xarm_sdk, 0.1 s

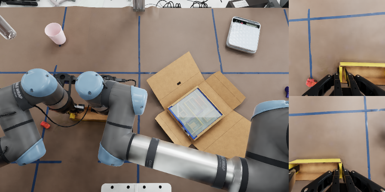R 392 110 24, -1 -4 -100, -6 -100 4, 10. L 400 271 24, 0 4 -100, -5 -100 -4, 21. Camera 189 -20 792, 35 -1 -94, -1 -100 1
right.set_servo_cartesian([391.9, 109.5, 23.9, 177.8, 0.5, -3.7])
right.set_gripper_position(95)
left.set_servo_cartesian([400.3, 271.2, 23.6, -177.9, -0.1, -3.0])
left.set_gripper_position(199)

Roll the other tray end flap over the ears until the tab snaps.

right.set_gripper_position(223)
left.set_gripper_position(194)
